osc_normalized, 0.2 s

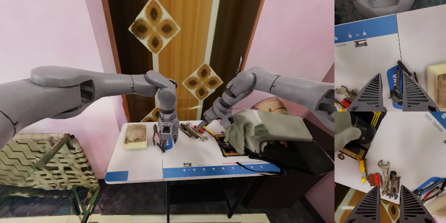R 690 -184 108, 37 26 -89, -58 82 0, 56. L 591 18 89, 20 -2 -98, 10 99 0, 56. Base. Camera 51 24 632, 84 1 -54, 0 -100 0

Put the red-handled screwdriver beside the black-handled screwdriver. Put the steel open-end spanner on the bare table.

[0.000, 0.000, 0.000, 0.000, 0.000, 0.000, 0.07, 0.000, 0.000, 0.000, 0.000, 0.000, 0.000, 0.07, 0.064, 0.003, 0.000]
